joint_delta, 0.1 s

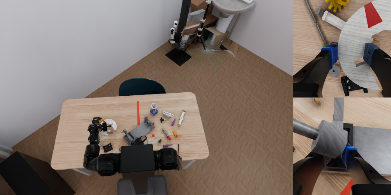R joints 10 21 -68 69 26 -17 19, 224 50 46, 68 58 -44, 65 -76 0, 16. L joints -21 -34 11 73 -38 5 65, 326 274 93, 32 3 -95, 11 -99 1, 39. Camera -162 -38 1334, 50 -3 -86, -8 -100 -1

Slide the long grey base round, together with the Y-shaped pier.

R504530495513500531507484 L500500500500500500500461
